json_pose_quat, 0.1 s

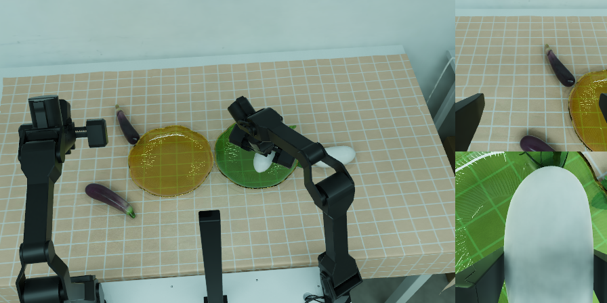R 388 -176 95, 33 -22 -92, -55 -83 0, 52. L 351 307 309, 76 0 -65, 0 -100 -1, 86. Camera -380 2 1250, 56 -5 -83, -9 -100 0
{"right": {"position": [0.388, -0.176, 0.095], "rotation": [0.060, 0.937, -0.282, 0.197], "gripper": 0.052}, "left": {"position": [0.351, 0.307, 0.309], "rotation": [0.002, -0.909, 0.003, -0.416], "gripper": 0.086}}

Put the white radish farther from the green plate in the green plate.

{"right": {"position": [0.389, -0.175, 0.070], "rotation": [0.059, 0.937, -0.282, 0.197], "gripper": 0.039}, "left": {"position": [0.351, 0.307, 0.310]}}
